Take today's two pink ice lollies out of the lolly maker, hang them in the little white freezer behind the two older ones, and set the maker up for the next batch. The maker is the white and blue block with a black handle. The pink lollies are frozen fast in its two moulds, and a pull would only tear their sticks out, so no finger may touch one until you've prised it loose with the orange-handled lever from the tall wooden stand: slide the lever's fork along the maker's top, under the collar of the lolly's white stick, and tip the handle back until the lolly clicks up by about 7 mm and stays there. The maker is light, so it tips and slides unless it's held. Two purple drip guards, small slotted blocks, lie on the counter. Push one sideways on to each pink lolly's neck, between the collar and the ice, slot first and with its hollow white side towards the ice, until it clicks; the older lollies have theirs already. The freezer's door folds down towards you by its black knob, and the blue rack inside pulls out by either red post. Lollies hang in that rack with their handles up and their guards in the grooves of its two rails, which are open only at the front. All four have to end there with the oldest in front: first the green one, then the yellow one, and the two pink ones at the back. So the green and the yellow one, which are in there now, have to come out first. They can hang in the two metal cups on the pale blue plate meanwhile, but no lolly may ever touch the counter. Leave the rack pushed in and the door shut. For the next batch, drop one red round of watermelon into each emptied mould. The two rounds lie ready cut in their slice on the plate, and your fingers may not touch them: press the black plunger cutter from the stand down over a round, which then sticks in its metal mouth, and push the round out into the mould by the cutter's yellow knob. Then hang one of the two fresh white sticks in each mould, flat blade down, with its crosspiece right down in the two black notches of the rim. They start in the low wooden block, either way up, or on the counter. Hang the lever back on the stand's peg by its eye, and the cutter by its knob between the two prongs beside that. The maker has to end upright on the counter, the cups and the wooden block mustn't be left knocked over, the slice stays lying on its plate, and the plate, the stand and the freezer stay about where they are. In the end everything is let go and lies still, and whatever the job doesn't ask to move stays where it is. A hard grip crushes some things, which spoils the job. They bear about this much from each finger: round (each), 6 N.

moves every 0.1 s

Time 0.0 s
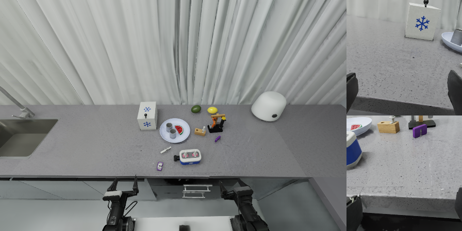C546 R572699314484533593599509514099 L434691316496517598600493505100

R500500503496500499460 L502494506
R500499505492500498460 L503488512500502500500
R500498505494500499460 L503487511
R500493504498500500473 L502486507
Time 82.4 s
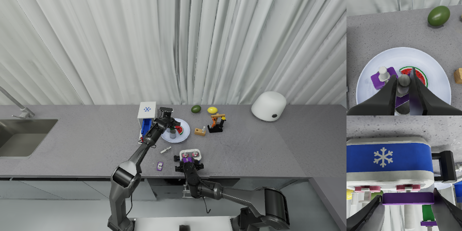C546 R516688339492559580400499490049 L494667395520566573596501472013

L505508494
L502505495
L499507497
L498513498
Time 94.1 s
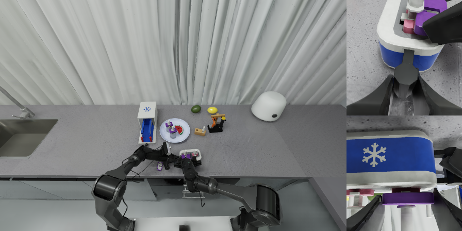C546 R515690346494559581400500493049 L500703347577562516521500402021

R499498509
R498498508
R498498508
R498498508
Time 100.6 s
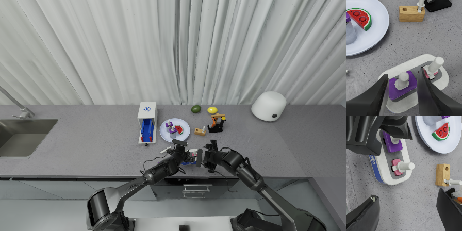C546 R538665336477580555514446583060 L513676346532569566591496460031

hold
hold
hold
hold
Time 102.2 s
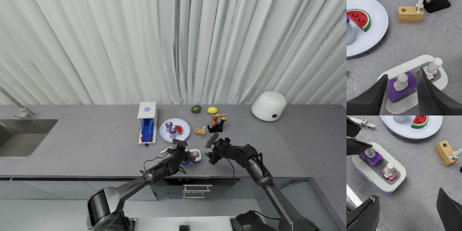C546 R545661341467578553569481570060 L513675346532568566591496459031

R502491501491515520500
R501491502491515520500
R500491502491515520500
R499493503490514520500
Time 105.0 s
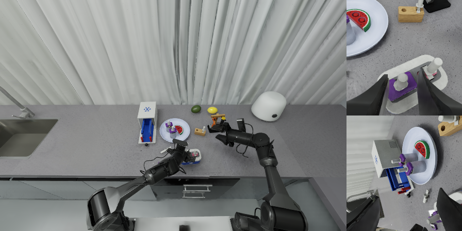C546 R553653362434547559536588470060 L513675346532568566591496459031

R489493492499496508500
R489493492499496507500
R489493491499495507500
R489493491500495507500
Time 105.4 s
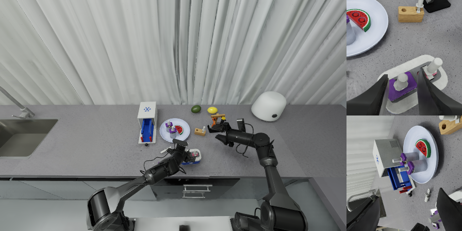C546 R553653361433546558534589470060 L513675346532568566591496459031

R490494492500496506500
R493495495501497504500
R496496497
R497497497
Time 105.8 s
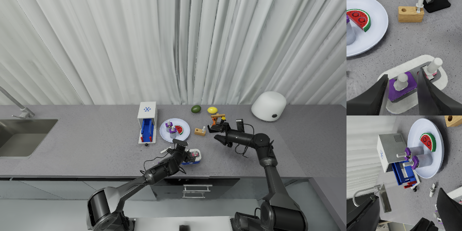C546 R551652361430543557531590470060 L513675346532568566591496459031

R499498498
R499499498
hold
hold
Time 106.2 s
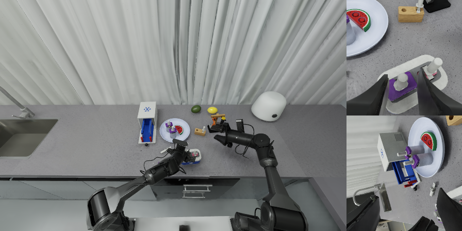C546 R551652360429543557531590471060 L513675346532568566591496459031

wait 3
L500506501501499501500
L501512501502498502500
L500512502502498502500
L501513502502499503500
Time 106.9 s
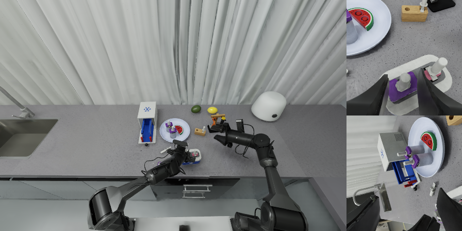C546 R551652360429543557531590471060 L513678347529568567592498462031

L502512503502500502500
L503511503
L503509502502500502500
L503508503
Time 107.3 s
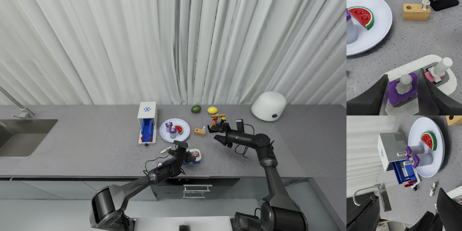C546 R551652360429543557531590471060 L514680348528568568593499463031

L503508504
L503508505
L502505504
L501503503
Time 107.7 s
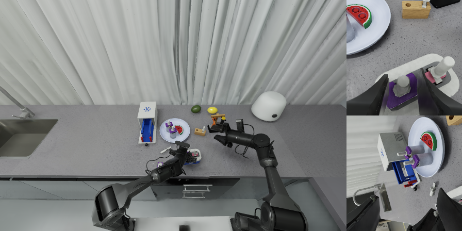C546 R551652360429543557531590471060 L515683349528568568593500462031

hold
hold
hold
hold
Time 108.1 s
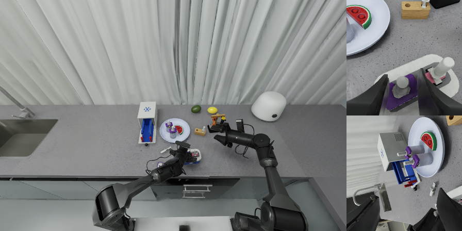C546 R551652360429543557531590471060 L515683349528568568592500462031

hold
L498500500500500500469
L499501500500500500469
L499500500500500500484
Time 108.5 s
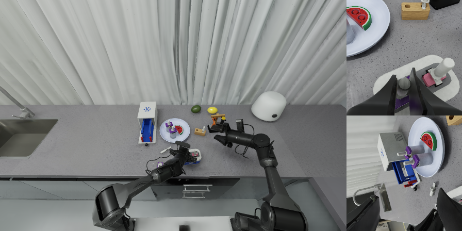C546 R551652360429543557531590471060 L515683349528567568592501462013

L499500500500500500488
L499500500500500500488
L499500499500500500488
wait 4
L499491500
L500482500
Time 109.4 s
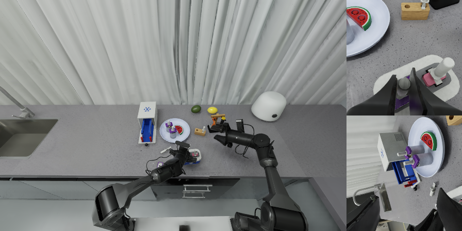C546 R551652360429543557531590471060 L515683349528567568592501461013

L500467500
L500453500
L492445503
L485443505500502499490
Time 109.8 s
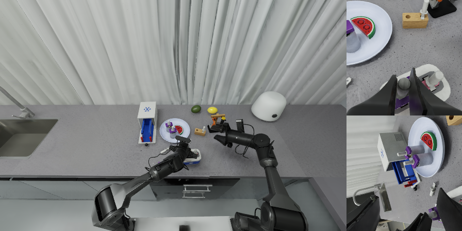C546 R551652360429543557531590471060 L515673349527569568593501462013

L475453510500503498490
L468463513501504498490
L469472513501504498490
L469474514502504497490
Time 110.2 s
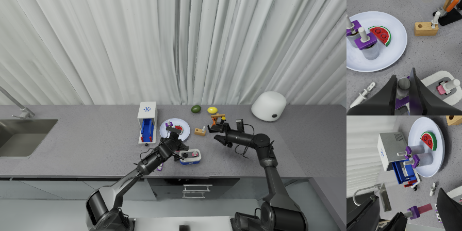C546 R551652360429543557531590471060 L504662354527570566592501461013

L470473515503505497490
L472473514504505496490
L473476515505505496490
L472479517505505496490
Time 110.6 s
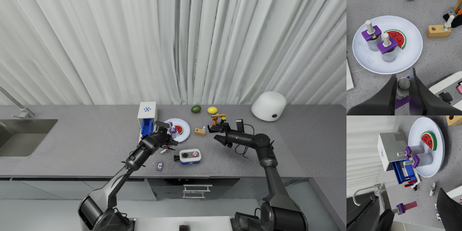C546 R551652360429543557531590471060 L492658358528570566591502459013

L474481517505505496490
L474487519505504496490
L474491519504504496490
L475494519504504496490
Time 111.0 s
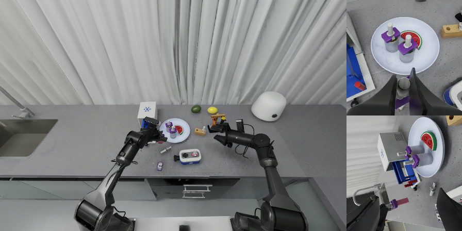C546 R551652360429543557531590471060 L477657365529570565590504456013

L476500519504504496490
L476505519503503496490
L478506519503502496490
L478508520503502495490
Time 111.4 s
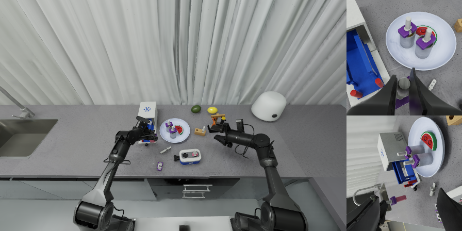C546 R551652360429543557531590471060 L466661368529571564589505454013

L477512522502502494490
L479513522502501493490
L482514521502501493490
L486512519503500492490
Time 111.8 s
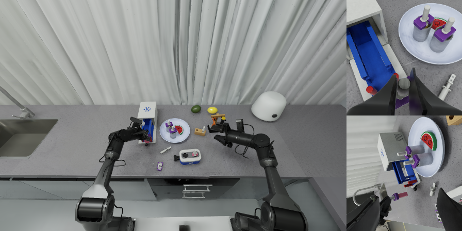C546 R551652360429543557531590471060 L456668372530572563588504453013

L489509518504500492490
L493506516504499492490
L498501514504499492490
L502501512503499492490
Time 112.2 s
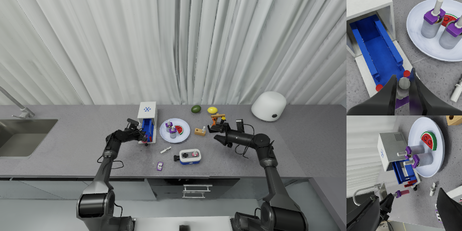C546 R551652360429543557531590471060 L451672374531571563588504452013

L505501511503499492490
L506502510503499493490
L507501510503499493490
L506501510502499492490
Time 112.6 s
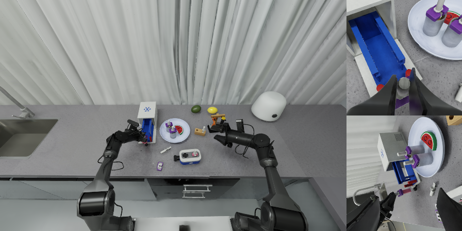C546 R551652360429543557531590471060 L450676375532571563587504452013

L506500510502498492490
L506500510502498492490
L507498509503498493490
L507495508503498493490
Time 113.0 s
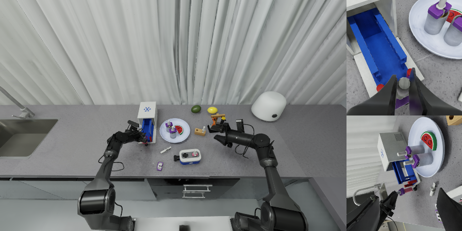C546 R551652360429543557531590471060 L450678376532571563587504452013

L507493507502498492490
L508492507502499492490
L508492507502499492490
L508492507502499492490
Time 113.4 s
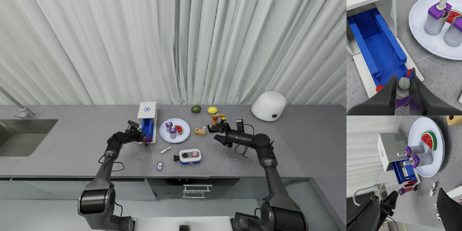C546 R551652360429543557531590471060 L450678377533570563588503452013

L507492506502499493490
L505492505502499495490
L503493503502499497490
L501495502
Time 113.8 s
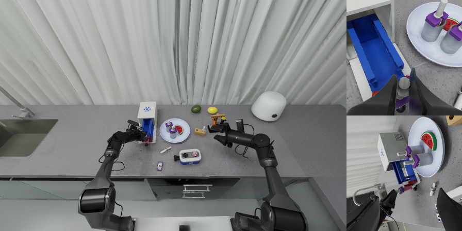C546 R551652360429543557531590471060 L452677378535568565588499453013

L501497501
hold
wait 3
L497504500
L493508502
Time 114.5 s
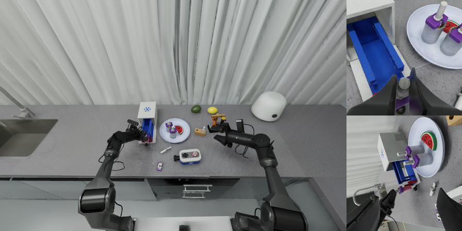C546 R551652360429543557531590471060 L451676378535567565588499453013

L493508502
L496508500
L498511504499499500490
L499513510499498500490
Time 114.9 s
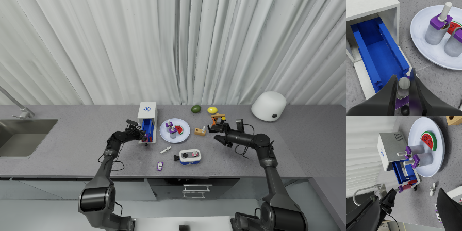C546 R551652360429543557531590471060 L450677379535566566588500453013

L499516514499497500490
L500516516
L502509511
L503503506
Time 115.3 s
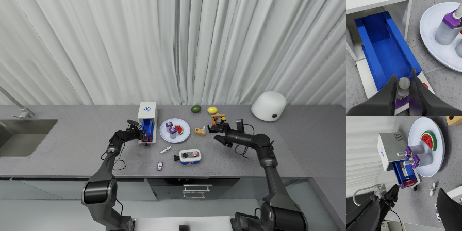C546 R551652360429543557531590471060 L448683384532567567590499457013

L503499501
L503498499
L503498499
L503498499
L503498502
L502498504
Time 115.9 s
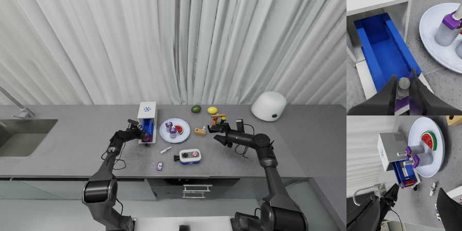C546 R551652360429543557531590471060 L449682385533567567590499457013

L501499504
hold
hold
hold
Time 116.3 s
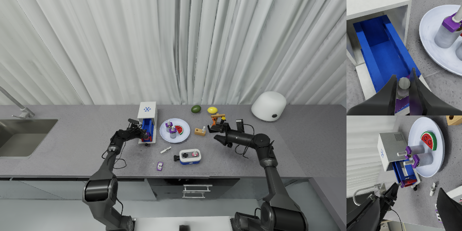C546 R551652360429543557531590471060 L449682386533567567590500456013

L499501502
L499500505
L499500504
L499500502
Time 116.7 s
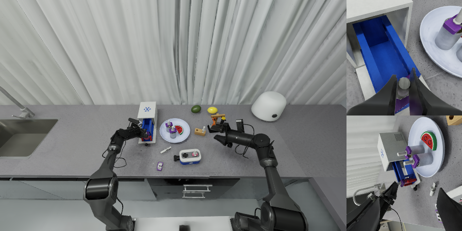C546 R551652360429543557531590471060 L449682387533566567590499456013

hold
hold
L499500503
L499500507500501501490
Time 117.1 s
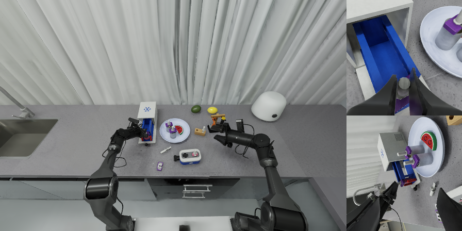C546 R551652360429543557531590471060 L449682387533567567590499456013

L499500510500502501490
L499500511500503501490
L500500507
L500500502
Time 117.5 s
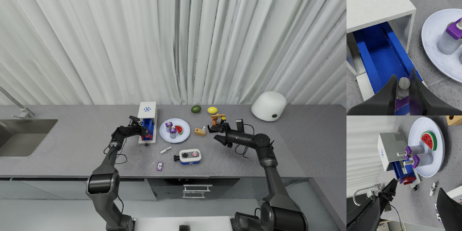C546 R551652360429543557531590471060 L450682391535567566589499454013

hold
hold
L499499502
L499499505
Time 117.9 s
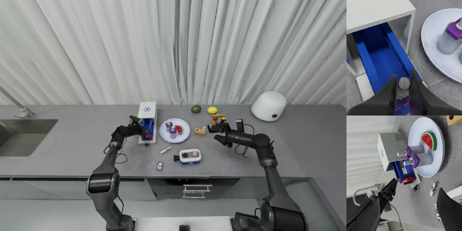C546 R551652360429543557531590471060 L450682392535567566589499454013

L499499506
L499499506
L499499506
L499498506
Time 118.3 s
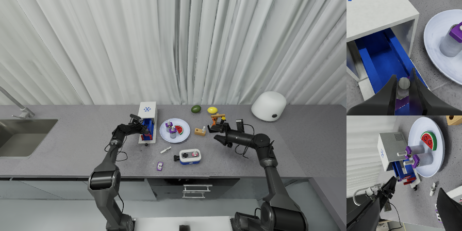C546 R551652360429543557531590471060 L450682394535567566588500453013

L499498503
hold
hold
hold
hold
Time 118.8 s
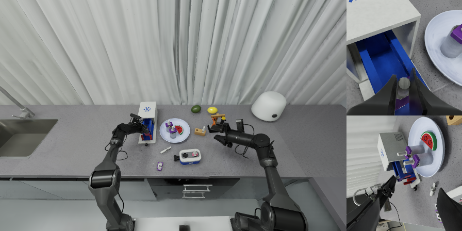C546 R551652360429543557531590471060 L450682395535567565588500453013

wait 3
L499499499
L499500499502499500490
hold
hold
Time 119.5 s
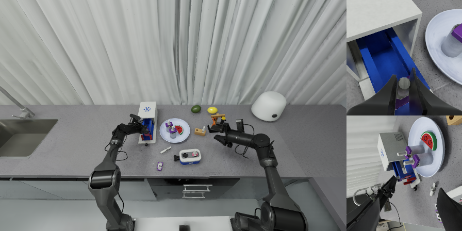C546 R551652360429543557531590471060 L449683395535567565588500453013

hold
hold
L500498503
L500498506
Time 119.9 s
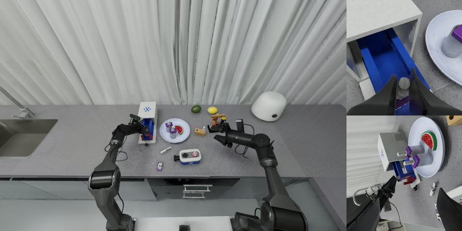C546 R551652360429543557531590471060 L449683395534567566589500454013

L501498506
L501498509
L500500510500501500490
L501500509
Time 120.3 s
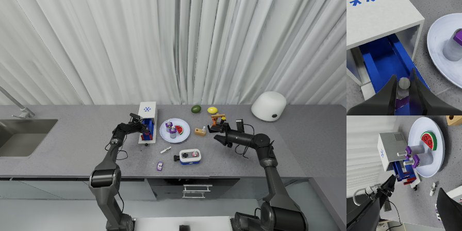C546 R551652360429543557531590471060 L449682397535566567589500454013

L501500506
L500500503
hold
hold
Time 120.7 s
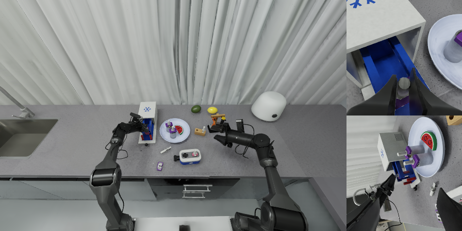C546 R551652360429543557531590471060 L449682398535566567588500453013

hold
hold
hold
hold
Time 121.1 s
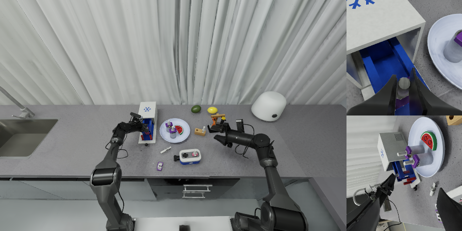C546 R551652360429543557531590471060 L449682398535566566588501453013

hold
hold
L500500500500500500518
L500500500500500500518
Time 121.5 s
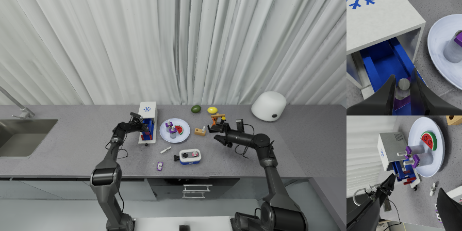C546 R551652360429543557531590471060 L449682398535566566588501453022

L500500500500500500514
hold
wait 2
L497495492
L493489486
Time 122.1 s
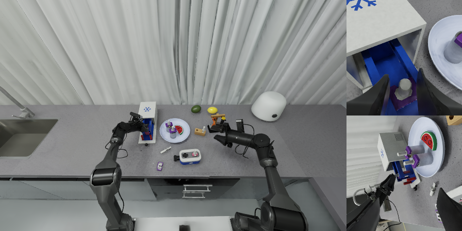C546 R551652360429543557531590471060 L449681398535566566588501453030

L498492472494498499517
L504496461489497498517
L507502464489497498508
L512510464487496498500
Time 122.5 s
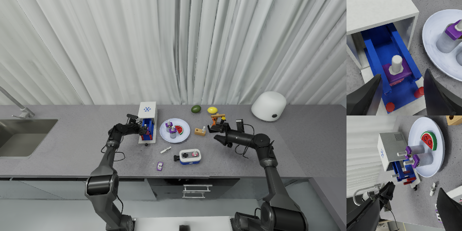C546 R551652360429543557531590471060 L448678388533571563590495457046

L518516463485496499500
L520519464484496499500
L520520463484495500500
L520522462484494501500
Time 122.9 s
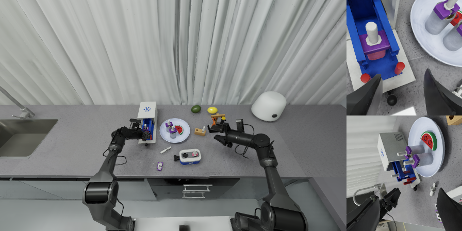C546 R551652360429543557531590471060 L454682377531579553593488464046

L520523461484494501500
L520523461484494503500
L519524460485495504500
L518525460485495505500
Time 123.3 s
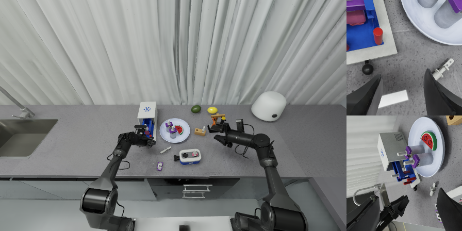C546 R551652360429543557531590471060 L461686365526586543595484473046

L517526460486495507500
L516526460487495508500
L515526461488496509500
L514526462489496510500
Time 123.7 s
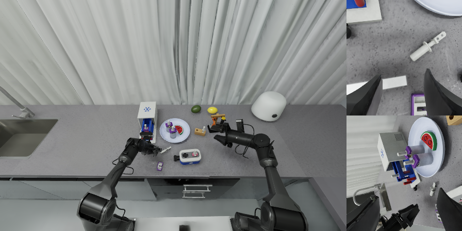C546 R551652360429543557531590471060 L468690352520592534597486481046

L512525466490497510500
L508524470492498510500
L505521475493499510500
L501518482495500509500
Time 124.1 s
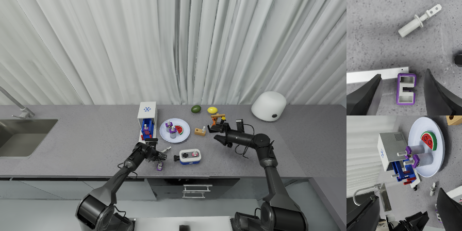C546 R551652360429543557531590471060 L473693344515594529598490484046

L499517485495501509500
L497517486496501509500
L497517487496501509500
L496516488496501509500
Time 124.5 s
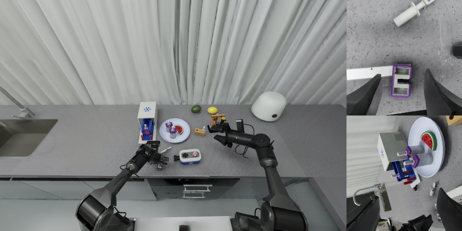C546 R551652360429543557531590471060 L475695340511595528599492486046

L496516489497501509500
L496516489497502509500
L495516489497502509500
L494515491497502508500
